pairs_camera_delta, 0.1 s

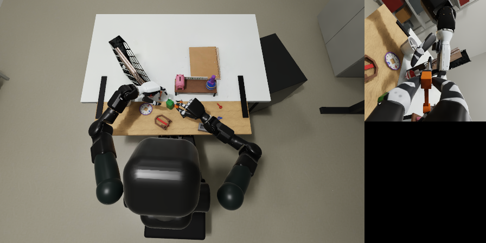R -31 -82 995, -91 -28 31, 2 -77 -64, 13, tips 6 57 209, 13 87 202, -3 55 138, -25 64 135, -47 75 136. L -110 -134 1080, 70 54 48, 50 -84 20, 59, tips 5 35 182, 15 144 186, 25 88 133, 47 96 126, 69 107 120. Camera 1120, 1 -32 -95

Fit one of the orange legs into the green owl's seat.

R: position x=+0 y=+0 z=+0 grip=-13 thumb thumb_x=+0 thumb_y=+0 thumb_z=+0 | L: position x=+12 y=+1 z=+21 rotation rx=+9.6 ry=-11.6 rz=+8.4 grip=+7 thumb thumb_x=+0 thumb_y=+0 thumb_z=+0 index index_x=+0 index_y=+0 index_z=+0
